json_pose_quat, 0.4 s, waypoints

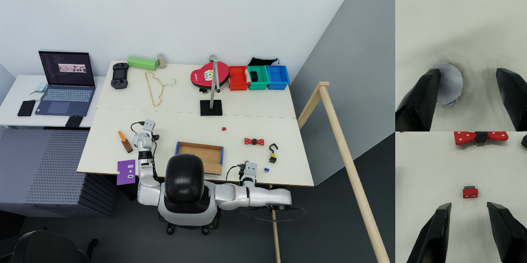R 195 -274 51, 83 -15 -54, -17 -99 0, 36. L 380 216 25, 60 -17 -78, -27 -96 -1, 55. Camera -186 -34 1072, 49 1 -87, 3 -100 1
{"right": {"position": [0.195, -0.274, 0.051], "rotation": [0.043, 0.873, -0.075, 0.480], "gripper": 0.036}, "left": {"position": [0.380, 0.216, 0.025], "rotation": [0.043, 0.935, -0.132, 0.326], "gripper": 0.055}}

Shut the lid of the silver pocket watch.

{"left": {"position": [0.380, 0.229, 0.037], "rotation": [0.071, 0.922, -0.200, 0.322], "gripper": 0.060}}
